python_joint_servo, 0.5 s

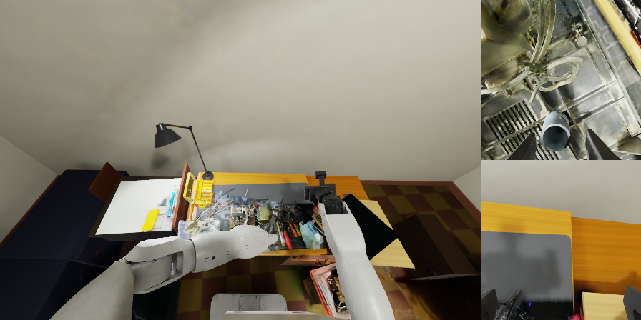R joints 6 -10 -1 96 1 -40 0, 590 -314 229, 77 -13 -63, 0 -98 19, 89. L joints 33 18 -89 -75 87 30 -44, 416 -78 32, 26 -13 -96, -44 -90 0, 35. Torso joints -65. Base. Camera 159 60 966, 63 0 -77, 1 -100 0
right.servo_j([0.107, -0.170, -0.016, 1.684, 0.019, -0.707, -0.008])
right.gripper.move(0.089)
left.servo_j([0.583, 0.322, -1.557, -1.304, 1.519, 0.517, -0.772])
left.gripper.move(0.035)
torso.move(-0.065)
base.move(0.000, 0.000, 0.000)

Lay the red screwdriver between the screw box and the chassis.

left.servo_j([0.581, 0.375, -1.527, -1.443, 1.558, 0.518, -0.868])
left.gripper.move(0.036)
